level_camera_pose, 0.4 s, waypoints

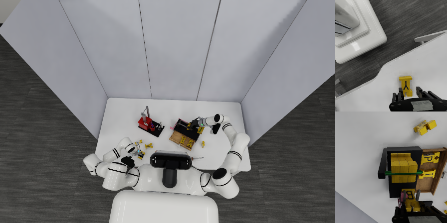R 169 1306 603, -48 84 26, -49 -1 -87, 36. L -209 1396 403, 6 99 12, -89 0 46, 36. Camera 1458, 0 88 48, 100 0 0
R542827401452584526451499413036 L448849351506599512411500546036

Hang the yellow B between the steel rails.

R533827406452584526451499413024 L448849351506599512411500546037
